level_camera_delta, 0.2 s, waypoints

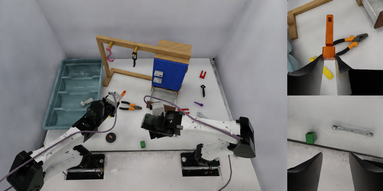R 81 791 280, -10 89 44, 97 -1 25, 51. L -144 783 441, 41 33 85, 84 22 -50, 23. Camera 942, 1 85 53, 100 -1 0

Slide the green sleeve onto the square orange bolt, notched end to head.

R462515489493503501501 L503503500500502502477
